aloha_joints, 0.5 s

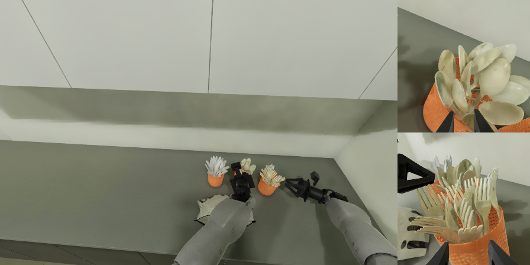R joints -17 -31 5 40 -37 11 84, 600 -397 123, 48 88 -2, 83 -46 -30, 33. L joints 16 -1 -45 -74 48 4 -37, 636 -166 141, 86 -21 -46, 0 -91 42, 16. Torso joints -74. Base. Camera 155 59 864, 74 0 -67, 0 -100 0
[0.277, -0.020, -0.787, -1.291, 0.841, 0.073, -0.638, 0.18, -0.295, -0.542, 0.090, 0.702, -0.638, 0.186, 1.471, 0.37, -0.074, 0.000, 0.000, 0.000]

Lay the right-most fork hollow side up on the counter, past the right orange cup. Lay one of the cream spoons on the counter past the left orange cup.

[0.296, -0.021, -0.789, -1.247, 0.846, 0.062, -0.626, 0.17, -0.300, -0.541, 0.100, 0.704, -0.642, 0.187, 1.460, 0.36, -0.074, 0.000, 0.000, 0.000]
